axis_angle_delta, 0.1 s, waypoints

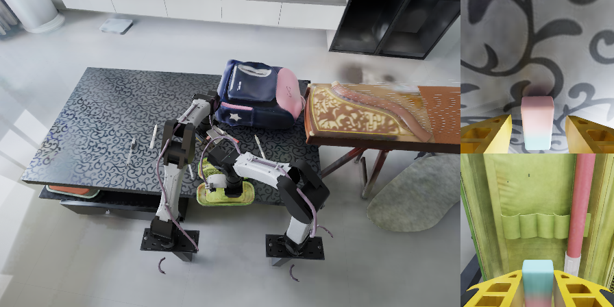R 190 5 51, 2 1 -100, 100 7 2, 19. L 472 144 16, 6 12 -99, -78 63 2, 38. Camera -175 -9 936, 52 3 -86, 5 -100 -1

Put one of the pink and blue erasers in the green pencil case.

right position: -0.3 -0.5 -1.6; rotation: -0.69 0.72 -0.06 2.5; gripper: 0.0
left position: -0.2 -0.1 -0.2; rotation: -0.45 0.56 0.70 0.3; gripper: 3.8
